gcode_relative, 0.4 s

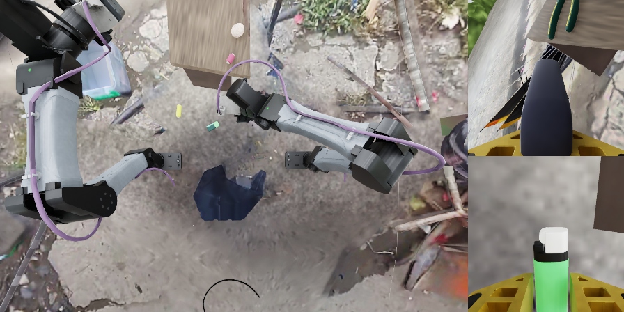R 210 -18 61, 31 35 -89, 95 -8 30, 19. L 396 284 309, 86 -40 -31, -47 -43 -77, 16. Camera 47 -6 725, -4 0 -100, -1 -100 0

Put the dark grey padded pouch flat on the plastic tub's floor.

T1 G91 G1 X-6.1 Y89.7 Z11.0 A-2.9 B7.4 C13.4 S0.0
T2 G91 G1 X15.0 Y103.2 Z-33.1 A-2.0 B21.5 C31.3 S0.0
